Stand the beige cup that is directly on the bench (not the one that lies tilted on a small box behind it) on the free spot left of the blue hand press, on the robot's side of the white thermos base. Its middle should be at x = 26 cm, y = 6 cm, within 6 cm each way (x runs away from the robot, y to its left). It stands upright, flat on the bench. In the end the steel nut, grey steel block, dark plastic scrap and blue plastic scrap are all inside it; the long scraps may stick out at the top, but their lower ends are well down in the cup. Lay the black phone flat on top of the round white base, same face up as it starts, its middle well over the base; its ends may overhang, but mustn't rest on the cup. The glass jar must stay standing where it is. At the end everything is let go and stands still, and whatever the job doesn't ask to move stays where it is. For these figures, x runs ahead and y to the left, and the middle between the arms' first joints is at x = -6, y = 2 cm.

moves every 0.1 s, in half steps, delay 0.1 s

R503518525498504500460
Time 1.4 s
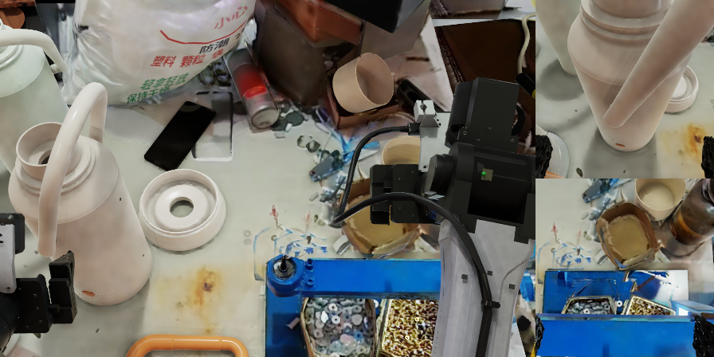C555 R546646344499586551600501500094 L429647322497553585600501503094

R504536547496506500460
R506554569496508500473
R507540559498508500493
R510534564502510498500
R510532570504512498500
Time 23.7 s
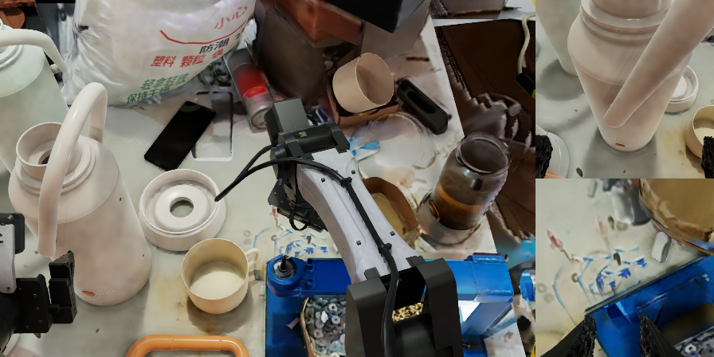C555 R518690363512596524587501451030 L429647322497553585600501503094

R560528487498526500500
R555542493498524500500
R540524503502518500500
R525524511506512501500
R515528512504506500500
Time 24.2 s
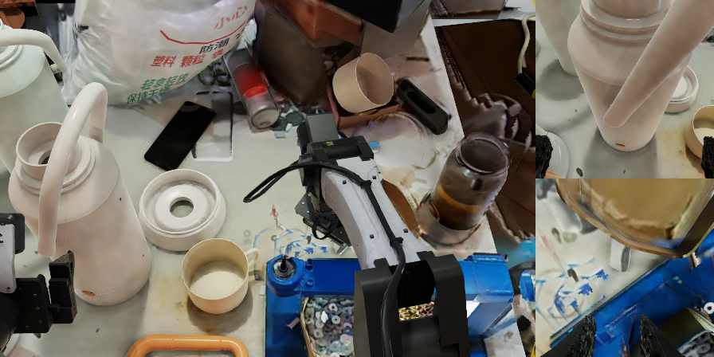C555 R527698361515597518579499439030 L429647322497553585600501503094

R513536508
R513534510
R513528510
R513522508
R513518506
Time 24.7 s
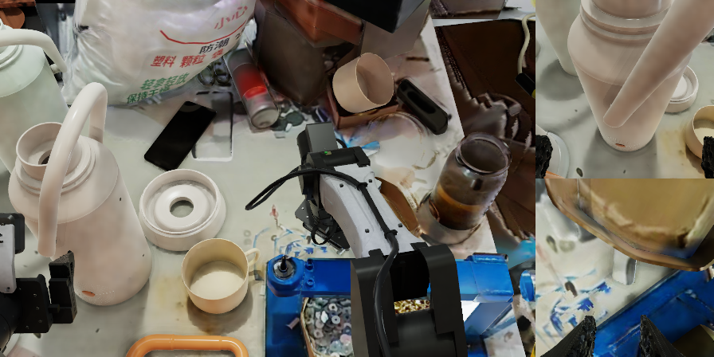C555 R528704362515597519579500439030 L429647322497553585600501503094

R514516504
R514518502
R514518500
R512514497
R512508497
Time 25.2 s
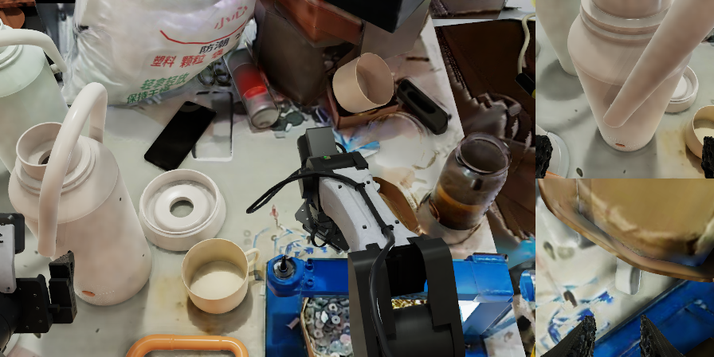C555 R528708364515597520579500438030 L429647322497553585600501503094

R512502497
R513502495
R513502495
R513502495
R513502493
R513502493
R513502493
R513500493
R513502493
R511502493
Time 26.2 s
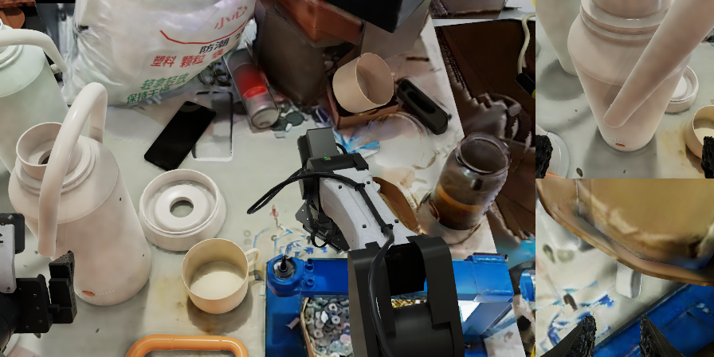C555 R528708364515597520578501438030 L429647322497553585600501503094

R509502493
R509502493
R509500493
R507502495
R503500494
R501500494
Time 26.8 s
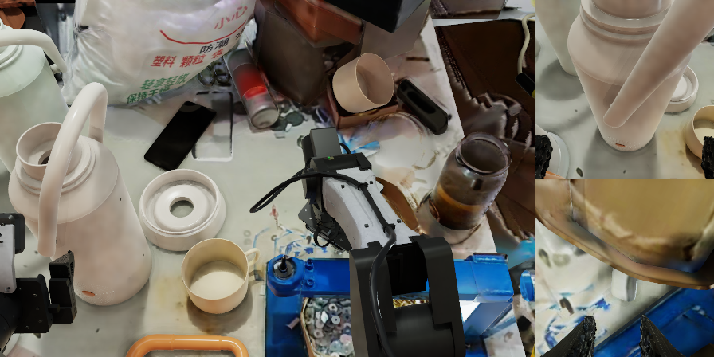C555 R529708364515597520578501437030 L429647322497553585600501503094

R501500494
R501500494
R501500494
R501500494
R501500494
R501500494
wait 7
R504522502498504500505
R507538507498508500505
R509550509500510500500
R507538511502508500500
R506528521508508501500
R503520529512508501500
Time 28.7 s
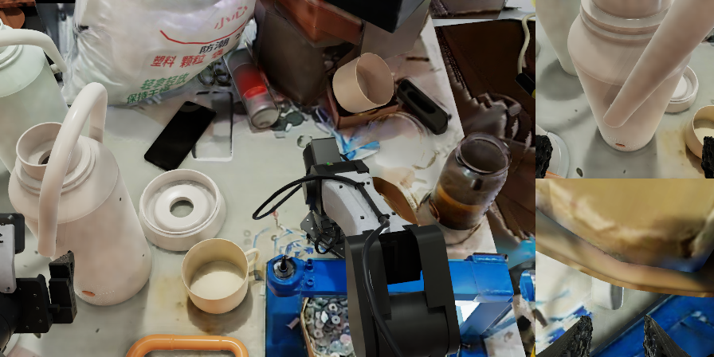C555 R531715362517598514576496436035 L429647322497553585600501503094

R505524527512508501500
R503524523510508501500
R503520523510508499500
R503518525510508499500
R503518523508508499500
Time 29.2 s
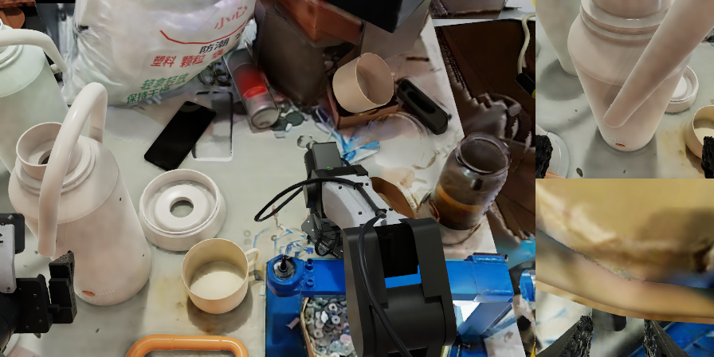C555 R531719363517598514575497434035 L429647322497553585600501503094

R504518521508506499500
R504512519508506499500
R504512519508506499500
R504510519508506499500
R504510519508504499500
R504512517508504499500
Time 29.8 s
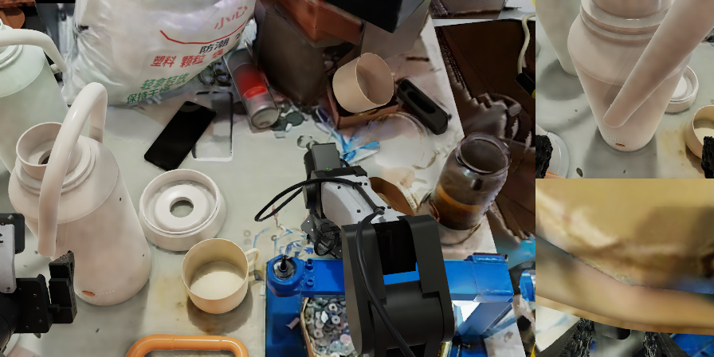C555 R531720364517597515574498433035 L429647322497553585600501503094

R504510517508504499500
R504510517508504499500
R504512517506504499500
R504510515506504499500
R504510515506504499500
R504510515506504499500
R504510515506504499500
R504510515506504499500
R505510513506504499500
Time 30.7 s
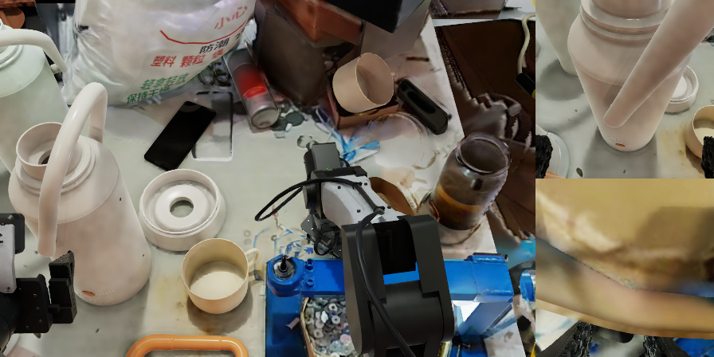C555 R531720365517597516574498433035 L429647322497553585600501503094

R505510509
R505510509
R503510506
R503510506
R503510506
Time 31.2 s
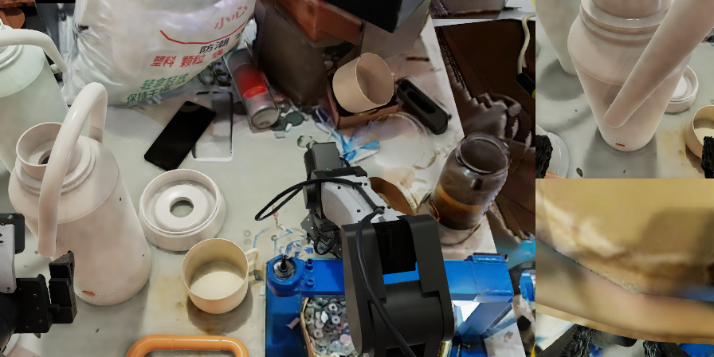C555 R531720366517597517574499432035 L429647322497553585600501503094

R503510504
R503510504
R503510504
R503510504
R503510504
R503510504
R504510502
R504510500
R502510498
R502510496
R502510496
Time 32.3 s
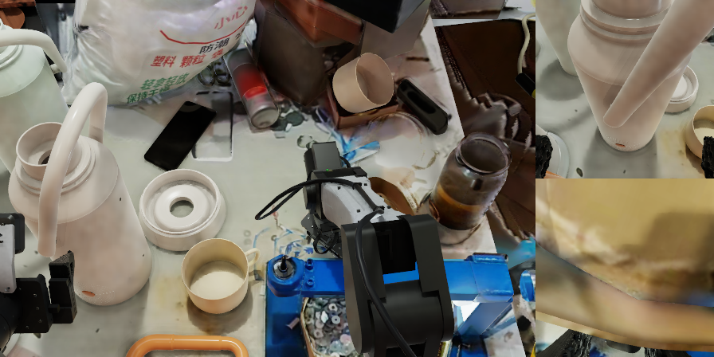C555 R531720367517597519573500431035 L429647322497553585600501503094

R502504498498500500495
R500500500500500500495
R500500498500500500490
R500500498500500500490
R500500496498500500490
R498500496498500500490
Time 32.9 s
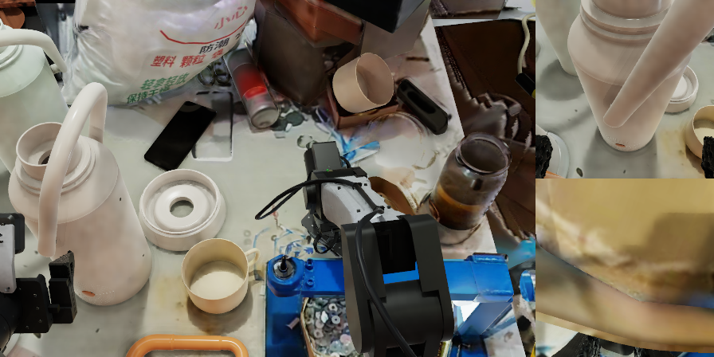C555 R531720367518596520573501431022 L429647322497553585600501503094

R498500496498500500490
R498500496498500500495
R490464487500498500495
R480428479504498500495
R476390479508498501505
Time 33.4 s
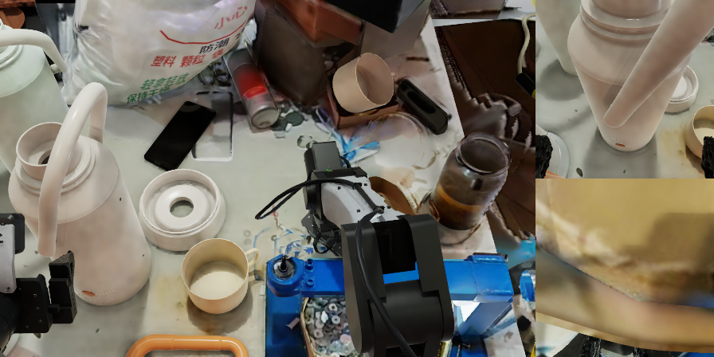C555 R532720367518596520572501431021 L429647322497553585600501503094

R476356479512498501500
R473328489516498502500
R480360496516498502500
R482366486510498501500
R487422476500498500500
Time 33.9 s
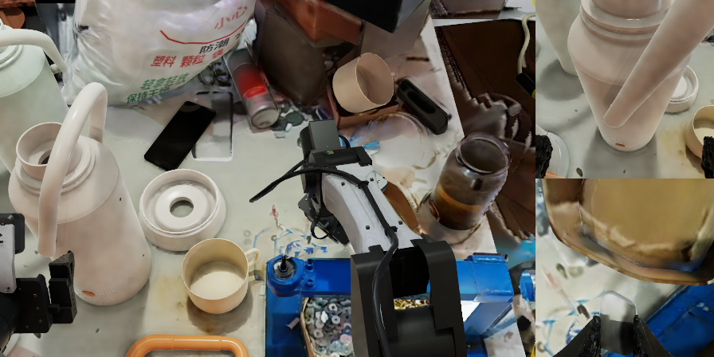C555 R529703366517596524571505430021 L429647322497553585600501503094

R488448480498496500500
R490470483498496498500
R490478487
R489482489498496498500
R489488489
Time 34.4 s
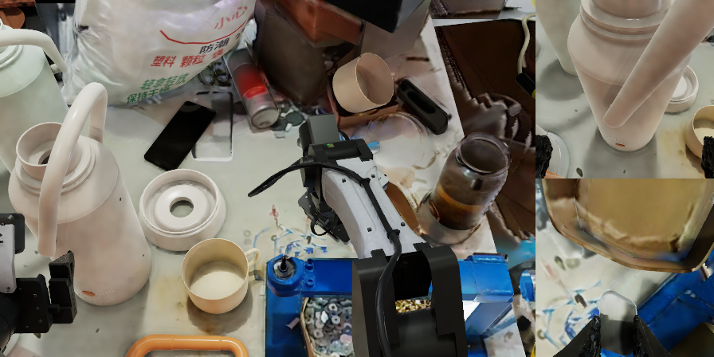C555 R529701364517596521571503430021 L429647322497553585600501503094

R489494489496496500500
R490500487494496497500
R490502487494496497500
R489496489496496500500
R489490491
R489486493
R489484493
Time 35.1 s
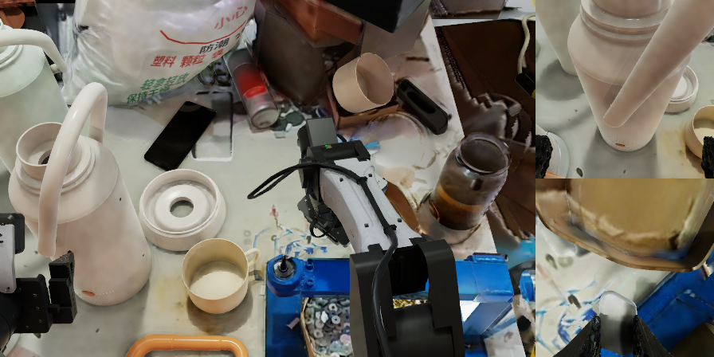C555 R529703364518597519571500430021 L429647322497553585600501503094

R489484493
R489484493
R489484493
R489484493
R491484493
R493486493
R497486496
R498484498
R498484498
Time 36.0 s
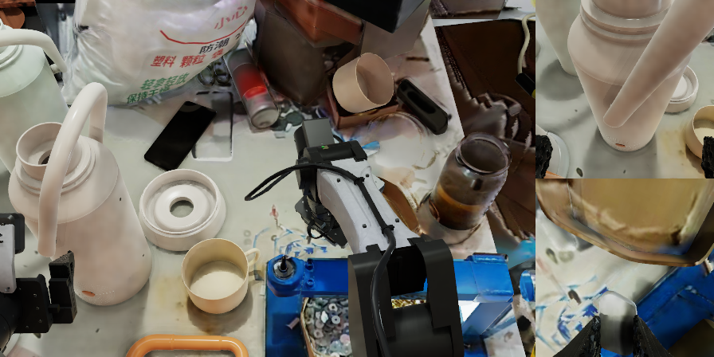C555 R528703363518597518572500430021 L429647322497553585600501503094

R498484498
R498484498
R498484498
R498484498
R498484498
R498484500
R498484502
R498484504
R498484504
R497484506
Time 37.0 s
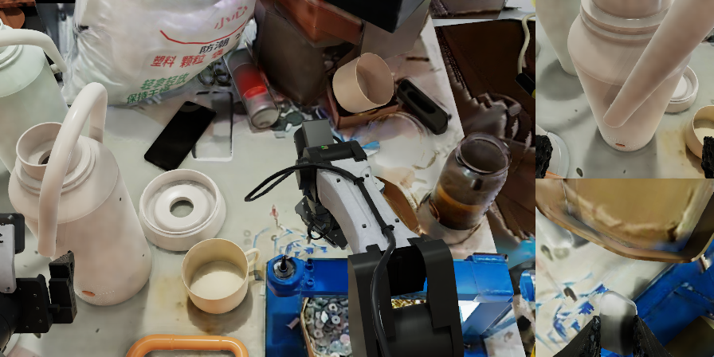C555 R528703362518597517572498430021 L429647322497553585600501503094

R497486506
R497488506
R497488506
R471474511502486500500
R444462515498472502500
R439462519498470502500
R436470516494466503500
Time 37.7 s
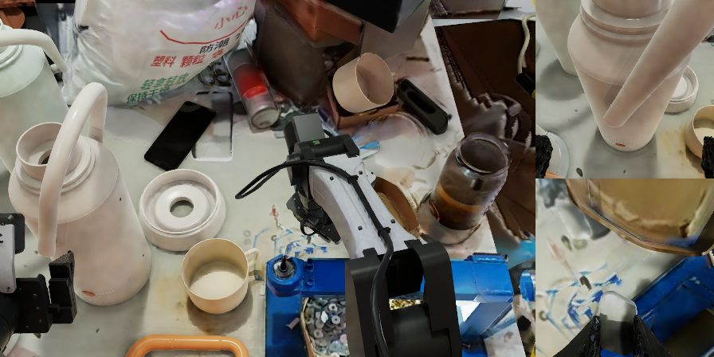C555 R523698364517596520577500436021 L429647322497553585600501503094

R435486506484464502500
R441498503482468502500
R431500502482462502500
R428500497480458502500
R440504499482466502500
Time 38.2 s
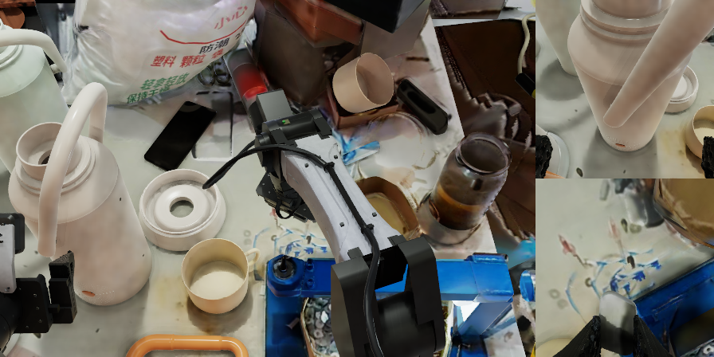C555 R511690367512597522588500453021 L429647322497553585600501503094

R434502494482462502500
R431504484480458502500
R420504476478450501500
R413506469477446503500
R419514456478446501500
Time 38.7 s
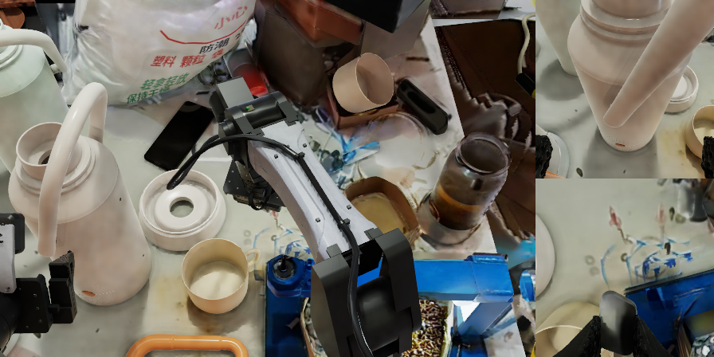C555 R497685366506598520597499477021 L429647322497553585600501503094

R424518448478448501500
R427524439478448501500
R429526435477448503500
R449526454481462504500
R459548457484468502500
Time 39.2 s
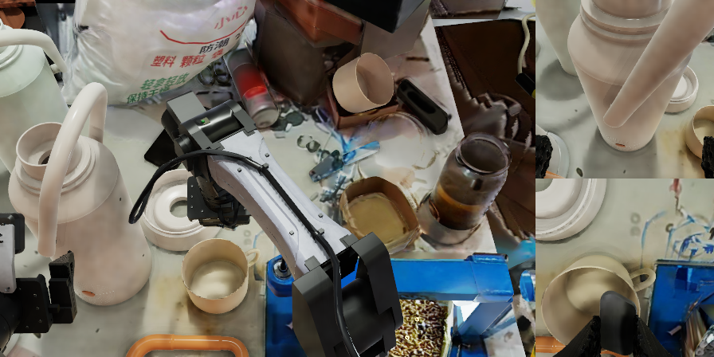C555 R483684356501599514600497509021 L429647322497553585600501503094

R467570458484472502500
R467580460486472502500
R466582480495480507500
R469582502501488512500
R474584511505494513500
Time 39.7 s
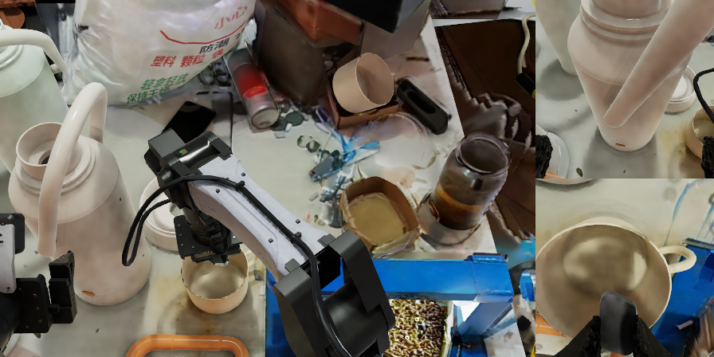C555 R480696346505600504597494524021 L429647322497553585600501503094

R474562515504496515500
R474556517506496515500
R474552517505496513500
R478554512503496510500
R481552510501496510500
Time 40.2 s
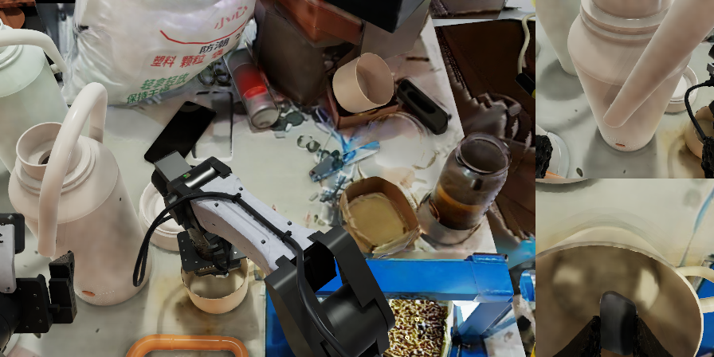C555 R479707347503600506597496525021 L429647322497553585600501503094

R481550508499496510500
R481548506499498508500
R483546504497498508500
R486548502495498505500
R486550500495498505500
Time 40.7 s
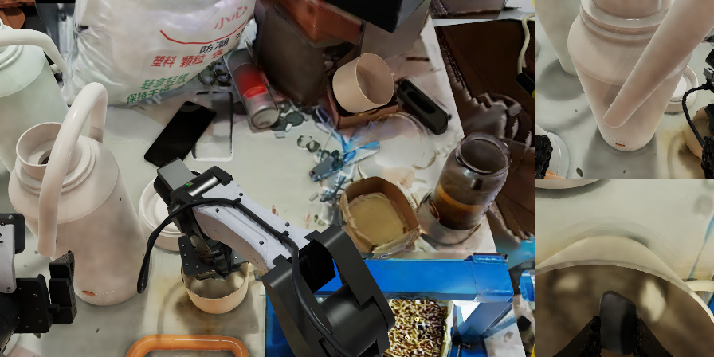C555 R479710348501600508597497525021 L429647322497553585600501503094

R488552501495498505500
R488550499494498503500
R488544499494498503500
R488540501494498503500
R488536499493498505500
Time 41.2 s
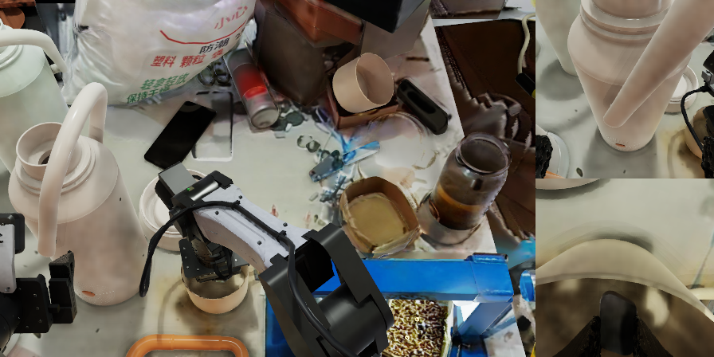C555 R479713348501600508597497525021 L429647322497553585600501503094

R488536499494498503500
R488536499494498503500
R490536497494498503500
R488536497494498503500
R488536497494498503500
R490536497494498503500
R490536497494498503500
R490536497494498503500
R490536497494498503500
R490536497494498503514
R492532497494498503508
R492520497
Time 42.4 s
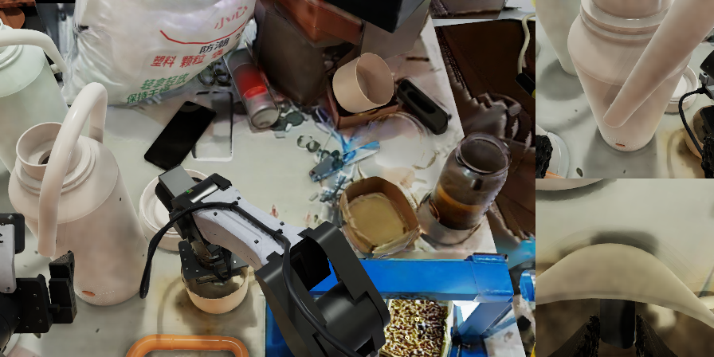C555 R478715348500600507597498525029 L429647322497553585600501503094

R496508500
hold
hold
hold
R503454494
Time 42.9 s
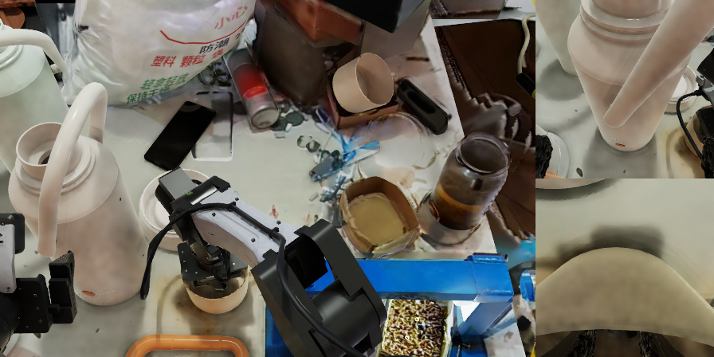C555 R477717348499600506597500526030 L429647322497553585600501503094

R507406489502500500500
R505358493506500503500
R505322493510500503500
R507352489510500503500
R527362497510500501500
R544372505508500497500
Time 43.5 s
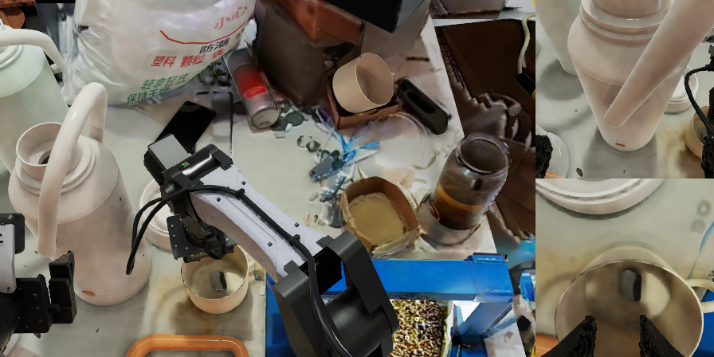C555 R475697350494599511596503527030 L429647322497553585600501503094

R554394535512500497500
R567420558516500500500
R583454566514500498500
R566464550512500497500
R554466557518496500500
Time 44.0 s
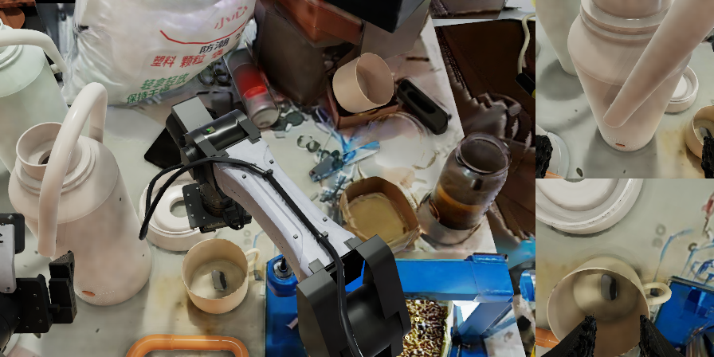C555 R482686358493598516596503527030 L429647322497553585600501503094

R546468568522496503500
R554472583524496503500
R545472578524498505500
R541476581524498505500
R538480589524496505500
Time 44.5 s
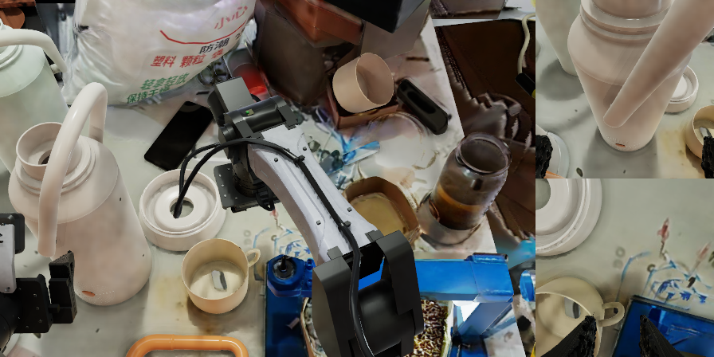C555 R492685367493597521596501528030 L429647322497553585600501503094

R544484600525496507500
R538484587521498507500
R536482585523496507500
R531478590525496507500
R538478601527496509500
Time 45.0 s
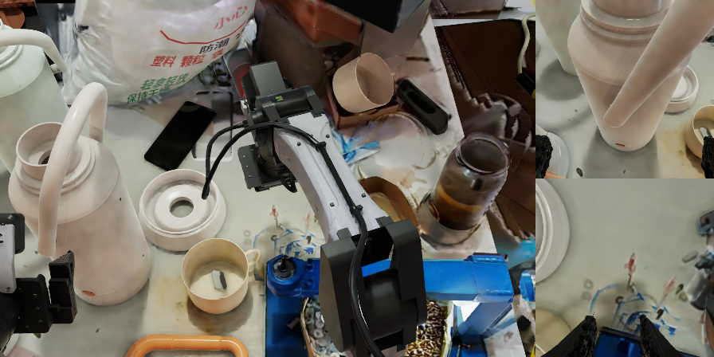C555 R500687380491595528596500529030 L429647322497553585600501503094

R536478587523498509500
R538480587523496509500
R538478589525496507500
R542476602527496509500
R536476587523498507500
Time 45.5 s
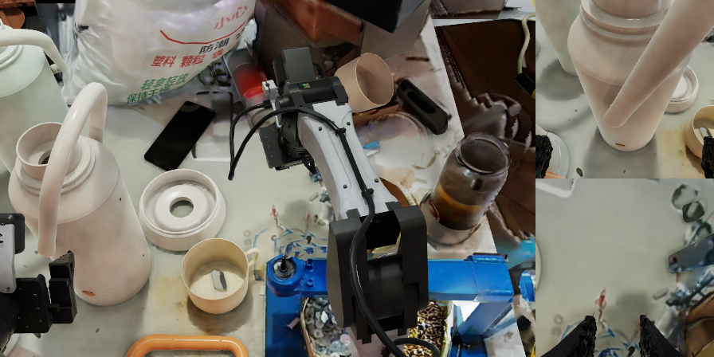C555 R508688393488593536595501531030 L429647322497553585600501503094

R538480587523496507500
R538482589525496507500
R542486600527496507500
R540484585523498507500
R535500579521498507500
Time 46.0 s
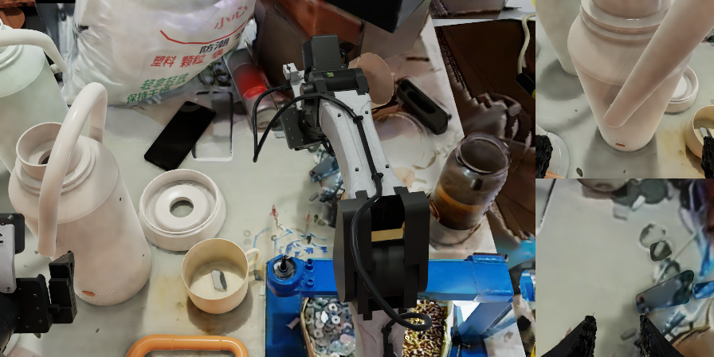C555 R515691406485589543595501532030 L429647322497553585600501503094

R527514576521496507500
R525526580523496507500
R524520571522498505500
R519516561520500504500
R512510550518500504500
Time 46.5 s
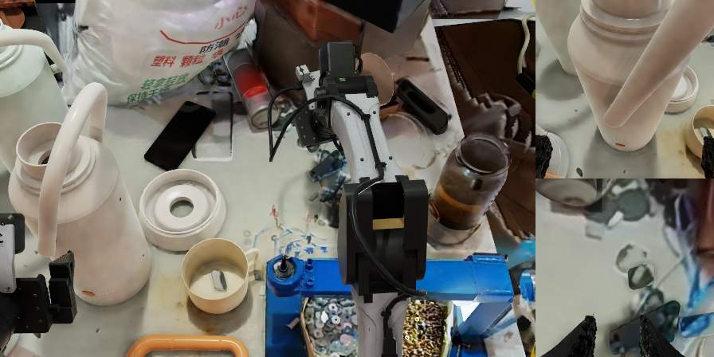C555 R519700415482587546594502533030 L429647322497553585600501503094

R507512543518500504500
R508518537514500504500
R510522531510500503500
R511520529510500503500
R511516526508502503500
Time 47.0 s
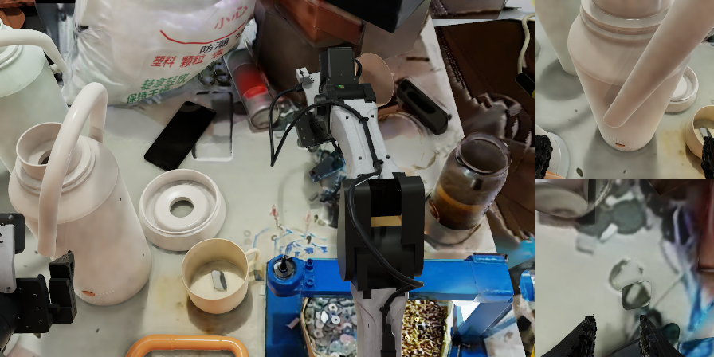C555 R519704419481585549594501534030 L429647322497553585600501503094

R511512524508502503500
R513512524508502501500
R513514522508502503500
R512512522508502503500
R512506520508502503500
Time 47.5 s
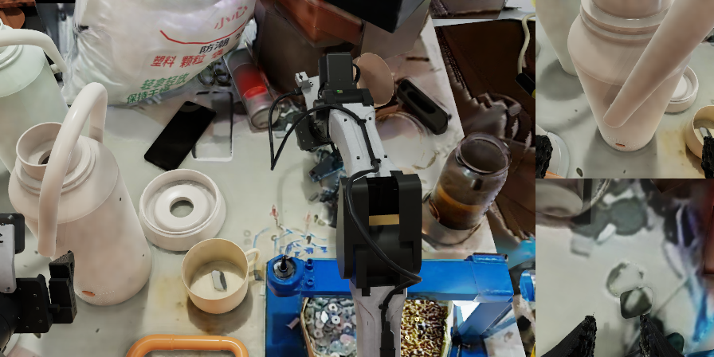C555 R519707420481585550594501534030 L429647322497553585600501503094

R512502520508502503500
R512498518508502503500
R512498516506502503500
R512498516506502503500
R512498516506502503500
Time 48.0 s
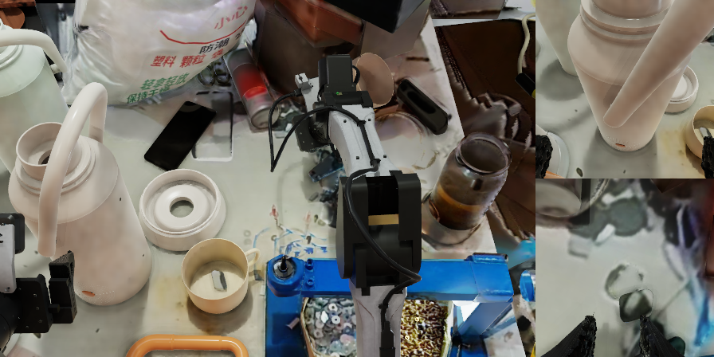C555 R519708421481584550594501534030 L429647322497553585600501503094

R512498516506502503500
R512498516506502503500
R512498516506502503500
R512498516506502503500
R512498514
R509496511
R503494508
R499494506
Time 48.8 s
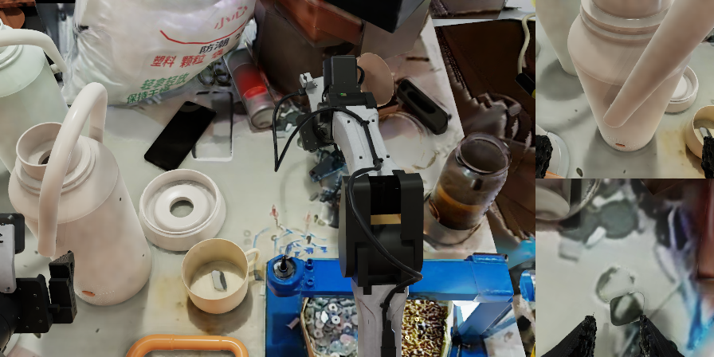C555 R521709422481584552594501533030 L429647322497553585600501503094

R498494504
R498494504
R498496504
R500496504
R498494504
R498496504
R498496504
R498496504
R498496504
R498496504
R499516506502500500522
R499534508502500500522
R499546508500500500512
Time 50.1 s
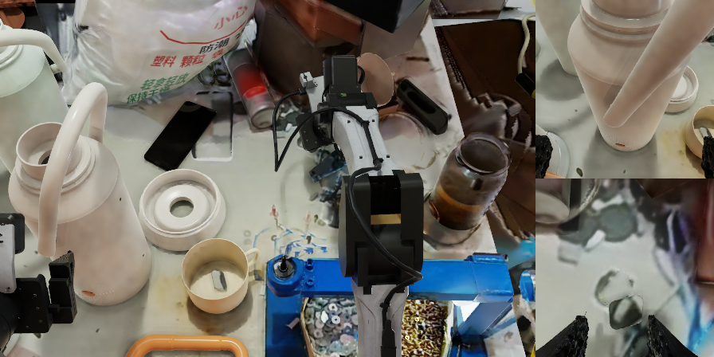C555 R521709423481583553594501533045 L429647322497553585600501503094

R500542502
R500534502
R500524502
R500522502
R500526500
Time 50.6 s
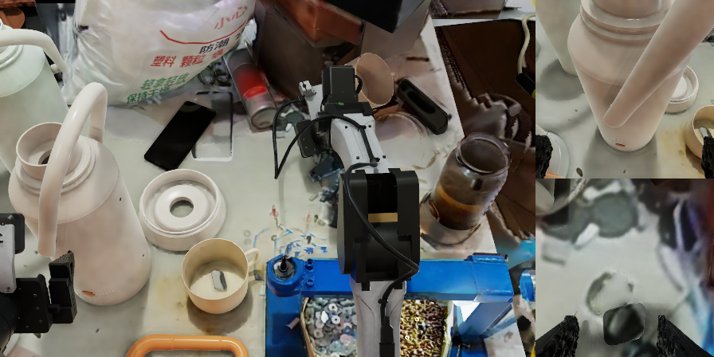C555 R521716424481583552594501533051 L429647322497553585600501503094

R500528498
R500526500
R502526500
R502522500
R500516498
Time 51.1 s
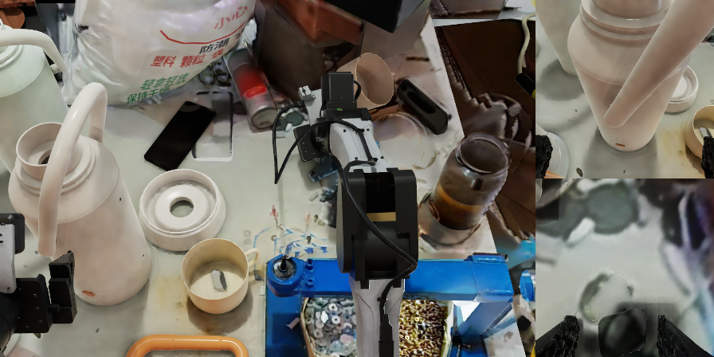C555 R521720425481583553594501533051 L429647322497553585600501503094

R502512496
R503510494
R501510494
R501510492
R501510492
R501510492
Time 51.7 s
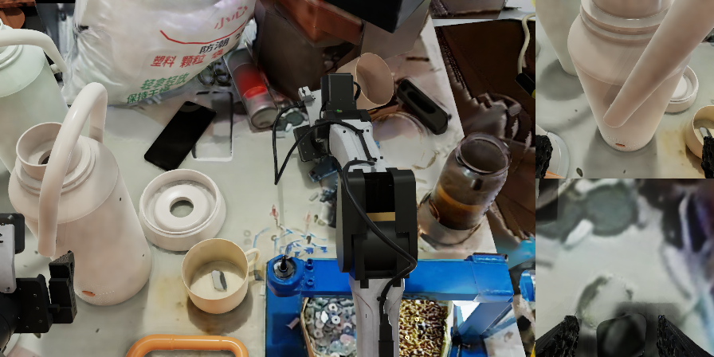C555 R521720425481582553594501533051 L429647322497553585600501503094

R501510492
R501510492
R501510492
R503510492
R501510492
R501510492
R500506496498500500495
R500500500500500500495
R500500500500500500491
R500500500500500500491
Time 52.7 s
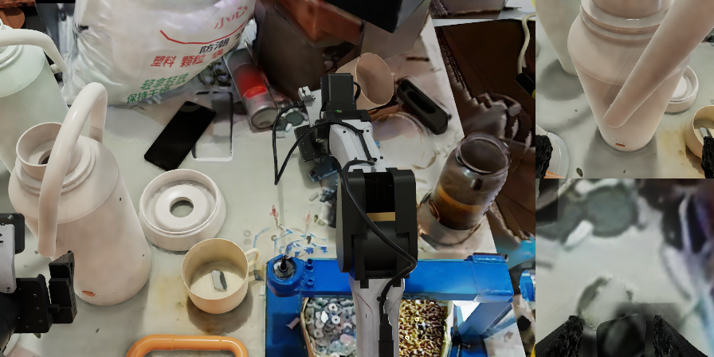C555 R521720426481582554594501533045 L429647322497553585600501503094

R500500500500500500491
R500500500500500500491
R500500500500500500491
R500500500500500500491
R500460498504500500491
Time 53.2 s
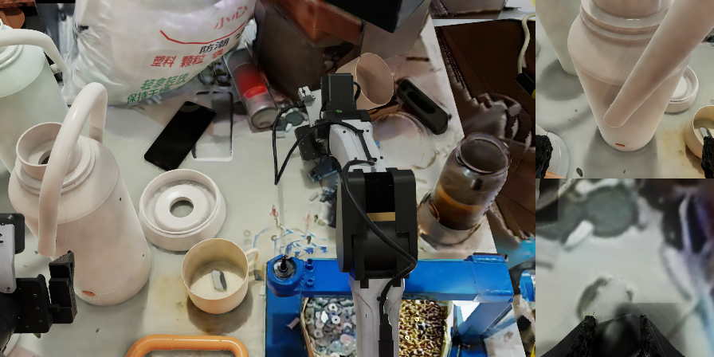C555 R521720426481582554594501533029 L429647322497553585600501503094

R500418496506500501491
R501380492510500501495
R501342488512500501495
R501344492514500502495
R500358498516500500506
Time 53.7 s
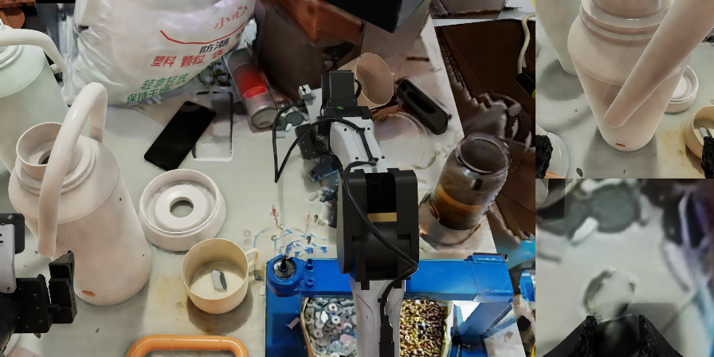C555 R521716424480583553594501533026 L429647322497553585600501503094

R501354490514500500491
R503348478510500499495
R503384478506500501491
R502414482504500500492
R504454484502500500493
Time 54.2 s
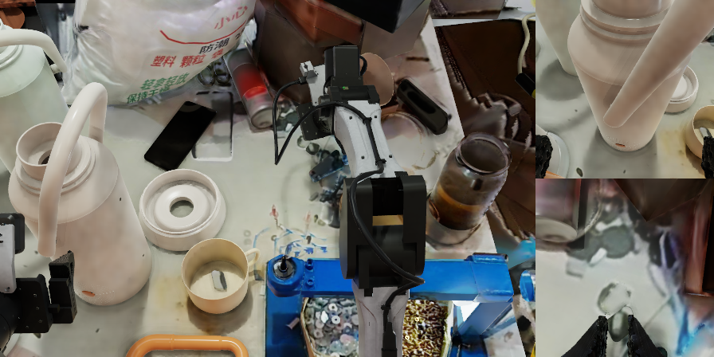C555 R520701424480580556594500533013 L429647322497553585600501503094

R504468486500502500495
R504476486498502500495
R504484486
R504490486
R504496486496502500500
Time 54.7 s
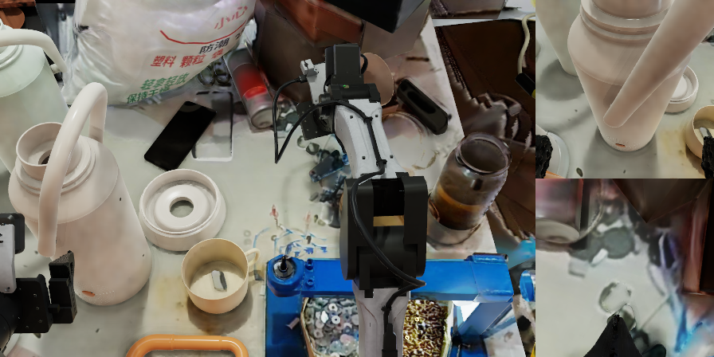C555 R520701424480580556594500533000 L429647322497553585600501503094

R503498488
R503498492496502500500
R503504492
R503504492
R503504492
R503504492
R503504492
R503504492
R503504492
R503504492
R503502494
